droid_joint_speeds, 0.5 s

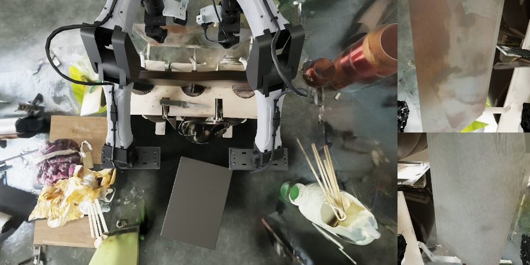R joints 16 134 124 -82 3 -73, 432 -110 526, -1 -5 -100, 100 -2 -1, 94. L joints -14 140 137 -90 3 76, 444 120 534, -6 -3 -100, -100 0 6, 93. Camera -2 -11 1192, 13 0 -99, 1 -100 0

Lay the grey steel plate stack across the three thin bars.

[0.00, 0.02, 0.04, -0.02, 0.00, 0.00, 0.00, 0.00, 0.00, 0.01, 0.00, 0.00, 0.00, 0.00]
